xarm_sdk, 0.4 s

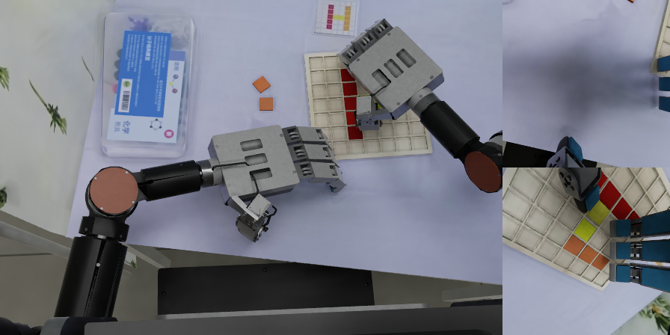R 477 -201 21, 4 -30 -95, -100 3 -5, 29, tips -99 -65 136, -96 -107 133, -71 -123 129, -44 -138 125. L 270 -5 33, -12 15 -98, 70 -69 -19, 141, tips -105 37 147, -155 202 129, -125 219 128, -93 233 128. Camera 85 36 907, 28 -1 -96, -4 -100 0
right.set_servo_cartesian([477.0, -200.9, 21.1, -177.1, -17.6, -92.4])
right.set_gripper_position(176)
right.move_thumb(-98.9, -65.0, 136.3)
right.move_index(-96.1, -106.6, 132.7)
right.move_middle(-70.5, -123.0, 129.4)
right.move_ring(-44.3, -138.3, 125.5)
left.set_servo_cartesian([270.3, -5.3, 32.7, -169.2, -1.2, 45.1])
left.set_gripper_position(829)
left.move_thumb(-104.9, 36.6, 146.9)
left.move_index(-154.8, 201.6, 129.2)
left.move_middle(-125.1, 218.8, 127.9)
left.move_ring(-93.5, 232.7, 127.7)

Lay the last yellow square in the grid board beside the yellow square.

right.set_servo_cartesian([491.8, -201.3, 24.6, -173.3, -16.5, -88.2])
right.set_gripper_position(122)
right.move_thumb(-98.7, -68.7, 133.7)
right.move_index(-89.1, -96.0, 125.2)
right.move_middle(-64.1, -112.4, 121.8)
right.move_ring(-38.3, -127.5, 117.6)
left.set_gripper_position(832)
left.move_thumb(-104.9, 36.8, 146.9)
left.move_middle(-125.2, 218.9, 127.9)
